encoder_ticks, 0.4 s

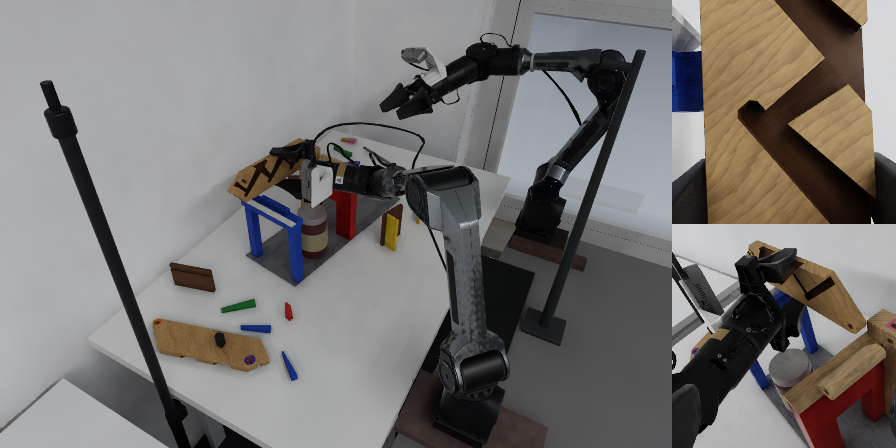R joints 4 74 -60 74 48 -69, 337 -115 317, 58 74 -35, 69 -67 -28, 88. L joints -42 119 -80 -67 -64 -43, 510 91 228, 97 24 1, -1 -2 100, 67. Camera -27 787 775, 38 -68 -63, -87 -49 0
2089,2894,1370,2887,2593,1259,88,1570,3407,1139,1280,1324,1559,67

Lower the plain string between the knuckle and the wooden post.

2089,2894,1370,2887,2593,1259,88,1570,3422,1133,1282,1322,1560,26
